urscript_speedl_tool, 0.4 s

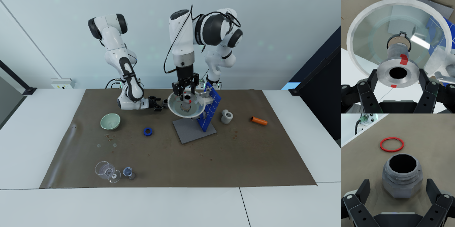R -45 843 712, 81 42 39, 43 1 -90, 87. L 95 505 474, 18 95 -26, 82 0 58, 72. Camera 878, 2 81 59, 100 -2 0

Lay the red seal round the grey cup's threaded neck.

speedl(in_tool([0.000, 0.001, 0.034, -0.03, 0.00, 0.02]), a=5) # right
rq_move(0) # right
speedl(in_tool([0.001, -0.002, 0.001, 0.00, 0.00, 0.00]), a=5) # left
rq_move(162) # left
